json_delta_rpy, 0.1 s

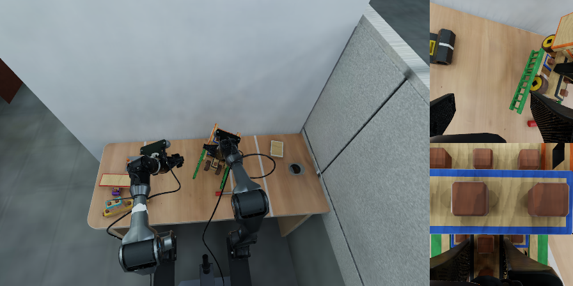R 364 -79 129, 40 13 -91, -29 -92 -26, 31. L 282 118 205, 49 -29 -83, 8 -92 37, 84. Camera -173 -37 1026, 56 -3 -83, -4 -100 0

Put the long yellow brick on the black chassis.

{"right": {"position": {"x": 0.9, "y": 14.5, "z": -9.2}, "rotation": {"roll": -2.6, "pitch": 3.6, "yaw": -4.9}, "grip": 0.00}, "left": {"position": {"x": -11.8, "y": 21.1, "z": -6.6}, "rotation": {"roll": 4.1, "pitch": 1.5, "yaw": 2.3}, "grip": 0.86}}
